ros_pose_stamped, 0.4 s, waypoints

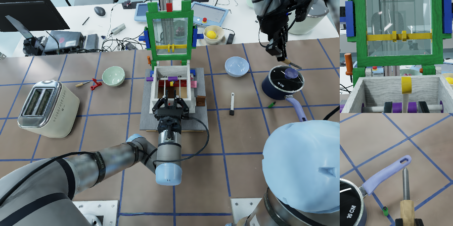R 588 -404 349, -36 -52 -77, -82 57 0, 13. L 506 -8 263, 99 -4 -14, -4 -100 0, 26. Camera 182 -28 795, 41 4 -91, -2 -100 -6
right_pose: {position: {x: 0.5881, y: -0.4035, z: 0.3488}, orientation: {x: 0.438, y: -0.834, z: 0.158, w: 0.296}}
right_gripper: {position: 0.0132}
left_pose: {position: {x: 0.5055, y: -0.0078, z: 0.2633}, orientation: {x: 0.754, y: -0.014, z: 0.657, w: 0.012}}
left_gripper: {position: 0.0265}

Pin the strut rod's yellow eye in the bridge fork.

right_pose: {position: {x: 0.6199, y: -0.3708, z: 0.4404}, orientation: {x: 0.280, y: -0.936, z: 0.138, w: 0.162}}
right_gripper: {position: 0.0000}
left_pose: {position: {x: 0.5057, y: -0.0069, z: 0.2598}, orientation: {x: 0.754, y: -0.015, z: 0.656, w: 0.012}}
left_gripper: {position: 0.0259}
